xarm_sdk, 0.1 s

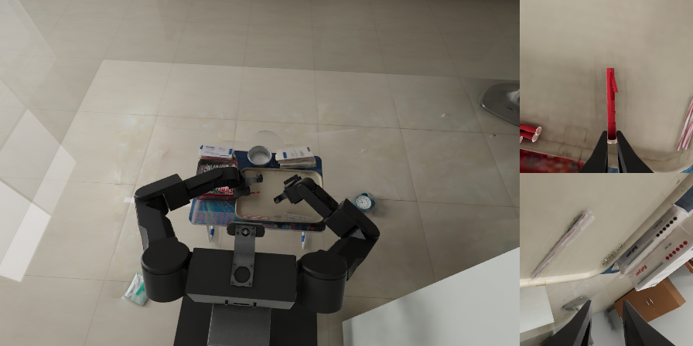R 476 -184 106, 66 -22 -72, 68 59 44, 24. L 441 41 57, 8 -33 -94, -97 -24 0, 7. Camera -180 -43 1248, 52 2 -85, 7 -100 1
right.set_servo_cartesian([476.4, -184.1, 105.9, 148.7, 32.2, 112.9])
right.set_gripper_position(208)
left.set_servo_cartesian([441.4, 41.3, 56.6, -179.8, -19.6, -76.1])
left.set_gripper_position(59)

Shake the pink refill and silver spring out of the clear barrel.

right.set_servo_cartesian([482.0, -200.7, 100.3, 151.8, 25.6, 110.1])
right.set_gripper_position(221)
left.set_servo_cartesian([441.5, 41.4, 56.5, -179.8, -19.6, -76.1])
left.set_gripper_position(15)
